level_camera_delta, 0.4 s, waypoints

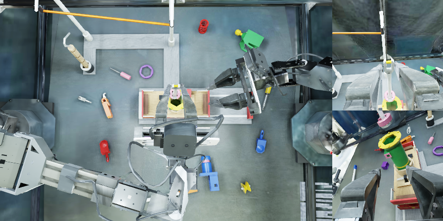R 104 684 96, -94 24 -22, -11 42 90, 39. L 10 514 84, 1 23 97, 100 0 -1, 15. Camera 857, -2 100 8, 100 2 0

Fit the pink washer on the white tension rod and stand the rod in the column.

R500500500500500500501 L502514499498500499485
